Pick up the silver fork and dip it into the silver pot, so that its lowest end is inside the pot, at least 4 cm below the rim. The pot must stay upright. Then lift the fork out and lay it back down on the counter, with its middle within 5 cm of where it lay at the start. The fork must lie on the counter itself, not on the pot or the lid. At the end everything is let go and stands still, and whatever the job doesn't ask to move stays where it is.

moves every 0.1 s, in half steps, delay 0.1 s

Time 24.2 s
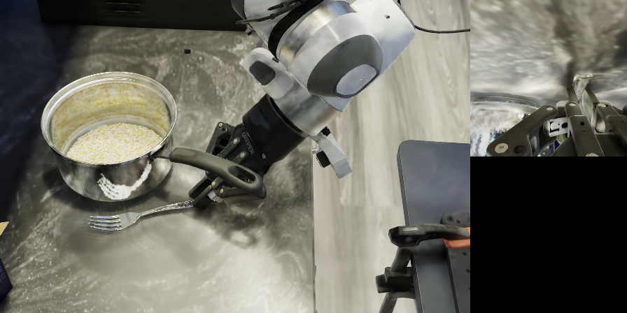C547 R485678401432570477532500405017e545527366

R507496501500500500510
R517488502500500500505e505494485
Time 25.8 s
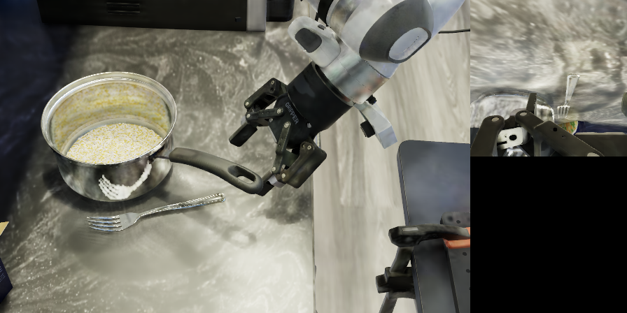C547 R499670407433571479531501405087e553520364

R502478492
R500484496
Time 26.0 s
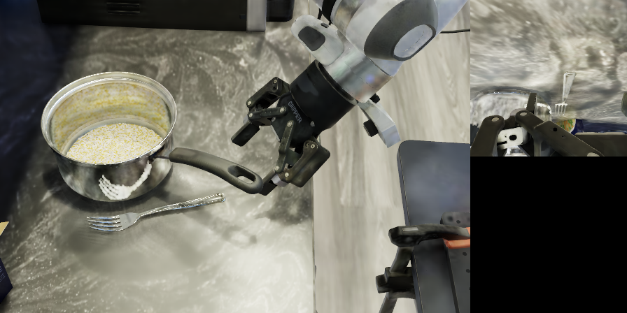C547 R500668406433570477532500405087e555518365

R499492498
hold
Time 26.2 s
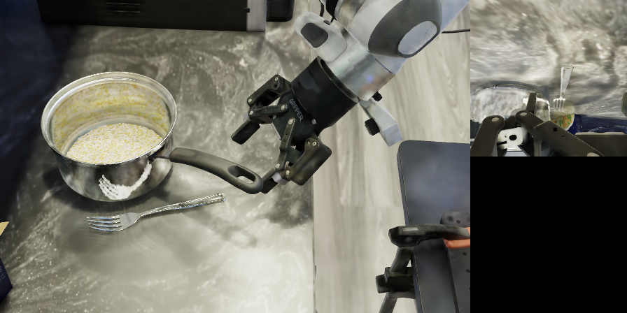C547 R500666405432569477532500405087e556517365

R500506504
R501508506
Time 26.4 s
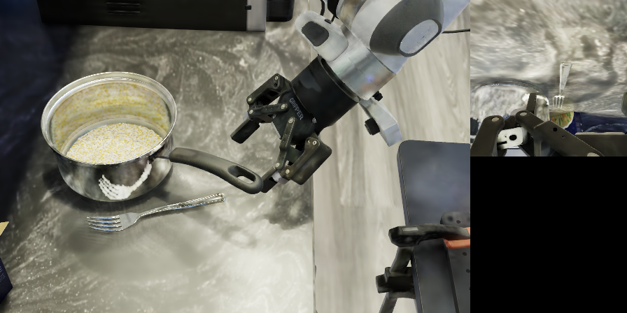C547 R499666405431569477532499405087e557517365

R501508506
R501508506
R501508506
R500508504
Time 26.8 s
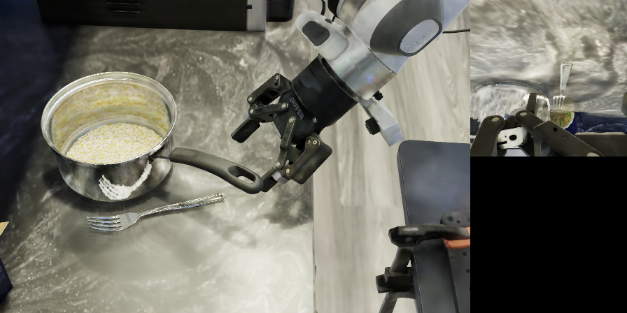C547 R500666405431569477531499405087e557517365

R499508503
R499506503
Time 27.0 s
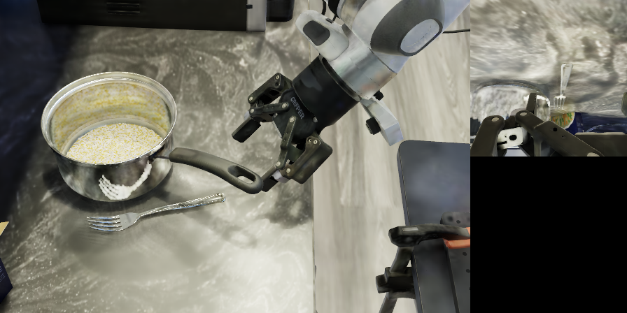C547 R500666405431569477531499405087e557517365

R498506501
R497504502
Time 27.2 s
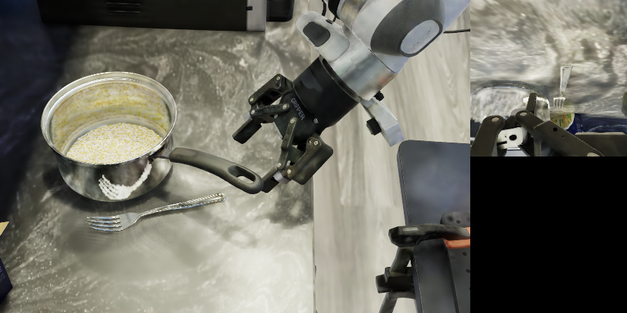C547 R500666405432569477531499405087e557517365

R496502505
R498500504
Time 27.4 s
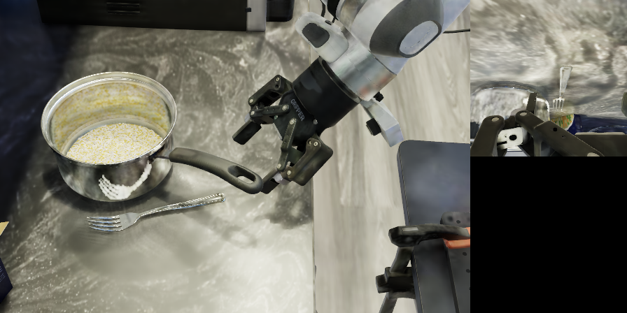C547 R500667405432570477532499405087e556517365

hold
hold
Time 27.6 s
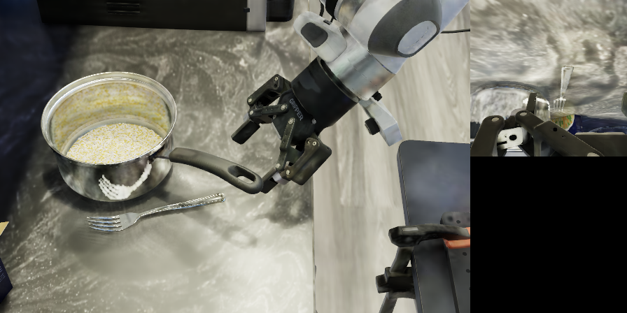C547 R500667405432570477532500405087e556517365

hold
hold
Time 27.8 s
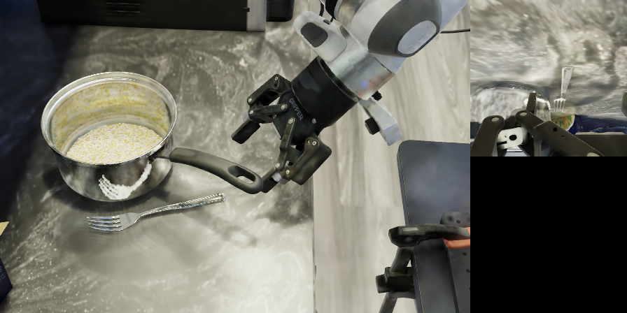C547 R500667406432570477532500405087e556517365

hold
hold
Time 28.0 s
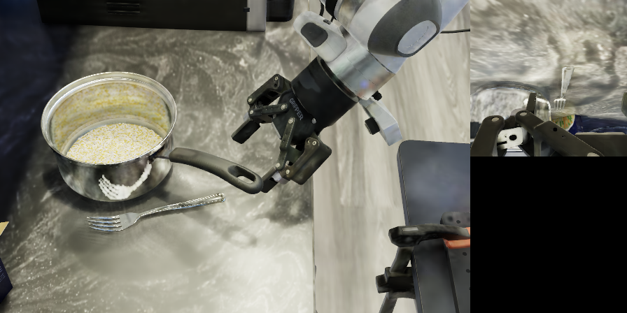C547 R500667406432570477532500405087e556517365

hold
hold
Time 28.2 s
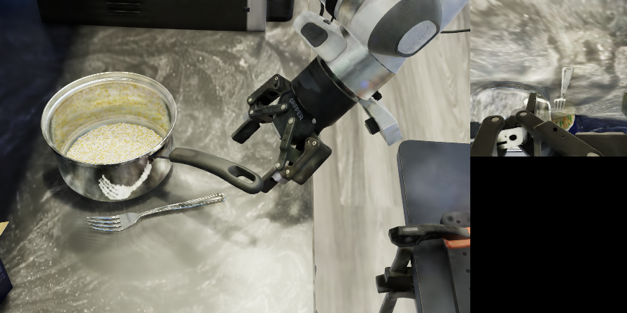C547 R500667406432570477532500405087e556517365

hold
hold
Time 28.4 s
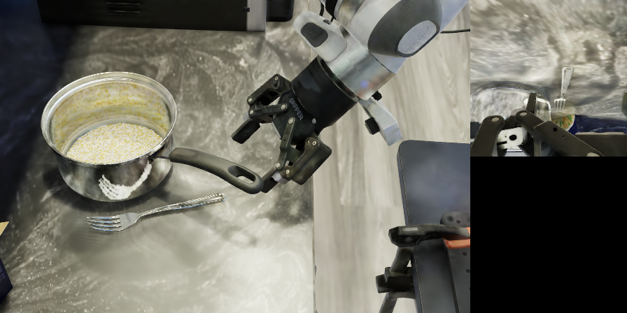C547 R500667406432570477532500405087e556517365

hold
hold
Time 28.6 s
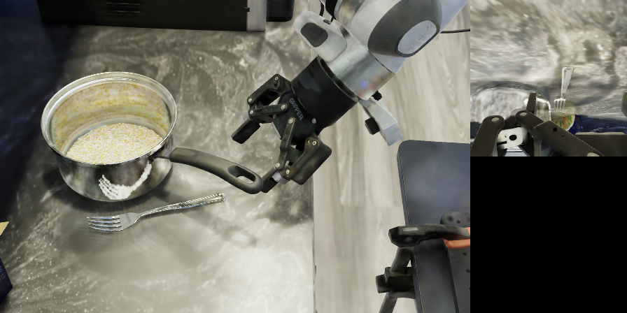C547 R500667406432570477532500405087e556517365

hold
hold
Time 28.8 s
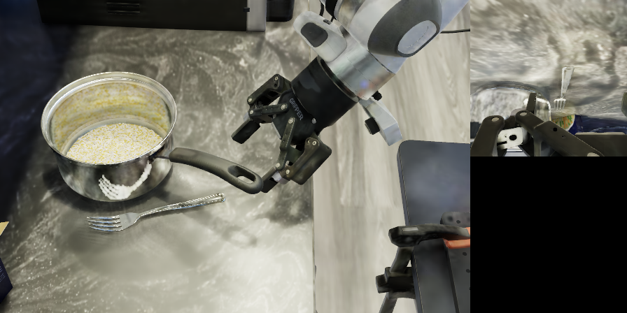C547 R500667406432570477532500405087e556517365

done
